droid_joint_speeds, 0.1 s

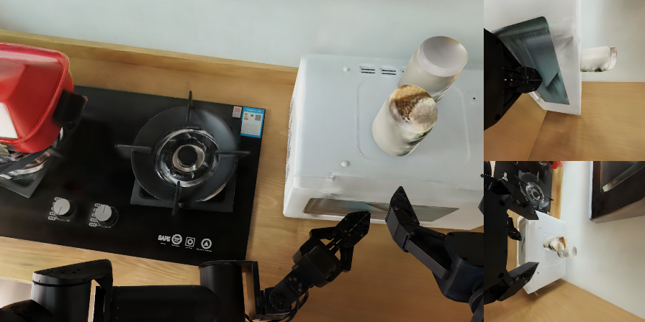R joints 7 -50 -25 -155 -124 60 -73, 371 -221 385, 79 14 -60, 16 -99 -1, 103. L joints -23 11 -82 -76 26 -13 37, 394 -198 110, 80 -57 -18, -58 -81 -1, 0. Camera 158 -10 890, 36 8 -93, 23 -97 0

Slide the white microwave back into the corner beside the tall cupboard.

[0.00, 0.00, 0.00, 0.00, 0.00, 0.00, 0.00, 0.00, -0.05, 0.02, 0.03, 0.02, 0.05, 0.00, -0.09, 1.00]
